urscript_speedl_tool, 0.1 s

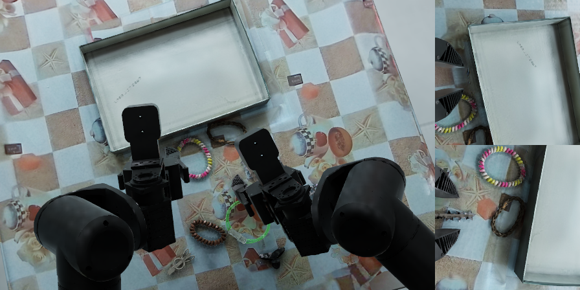R 61 1006 167, -25 88 40, 85 1 53, 40. L -101 961 190, -6 88 47, 99 1 11, 28. Camera 1018, 0 98 21, 100 0 0

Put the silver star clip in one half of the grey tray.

speedl(in_tool([-0.002, -0.008, 0.011, 0.00, 0.00, 0.00]), a=5) # right
rq_move(151) # right
speedl(in_tool([0.000, 0.000, 0.000, 0.00, 0.00, 0.00]), a=5) # left
rq_move(181) # left
